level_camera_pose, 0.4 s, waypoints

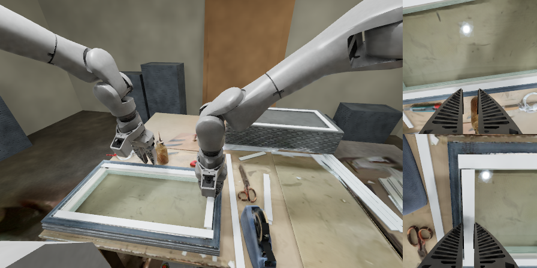R 30 506 410, 3 99 17, -99 0 13, 22. L -220 443 528, 7 97 25, -96 -1 29, 32. Base. Camera 573, -1 51 86, 100 1 0
R508627353503599517401500513022 L445611382507597525404499529032 B500500500

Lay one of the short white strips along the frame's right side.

R508627353503598517401500513018 L445611382507597525404499529034
